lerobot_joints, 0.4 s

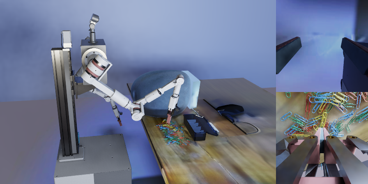R joints 139 -94 -75 -78 -19 136 18, 532 -334 44, -20 3 -98, -57 -82 9, 0. L joints -51 -81 103 -105 8 48 -20, 284 432 -336, 30 0 -95, 1 -100 0, 78. Torso joints 476. Base. Camera 25 -1959 873, 17 92 -34, 98 -18 0
{"right_j1.pos": 139.5, "right_j2.pos": -93.9, "right_j3.pos": -75.3, "right_j4.pos": -77.5, "right_j5.pos": -18.7, "right_j6.pos": 135.9, "right_j7.pos": 17.8, "right_grip.pos": 0, "left_j1.pos": -50.8, "left_j2.pos": -80.8, "left_j3.pos": 102.5, "left_j4.pos": -104.6, "left_j5.pos": 7.7, "left_j6.pos": 47.7, "left_j7.pos": -20.0, "left_grip.pos": 100, "t1.pos": 476.2, "forward.pos": 0.0, "left.pos": 0.0, "turn_left.pos": 0.0}

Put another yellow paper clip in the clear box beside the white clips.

{"right_j1.pos": 140.9, "right_j2.pos": -93.3, "right_j3.pos": -75.8, "right_j4.pos": -75.8, "right_j5.pos": -18.1, "right_j6.pos": 134.9, "right_j7.pos": 15.6, "right_grip.pos": 0, "left_j1.pos": -50.8, "left_j2.pos": -80.8, "left_j3.pos": 102.5, "left_j4.pos": -104.6, "left_j5.pos": 7.7, "left_j6.pos": 47.7, "left_j7.pos": -20.0, "left_grip.pos": 100, "t1.pos": 476.2, "forward.pos": -0.1, "left.pos": 0.0, "turn_left.pos": 0.0}
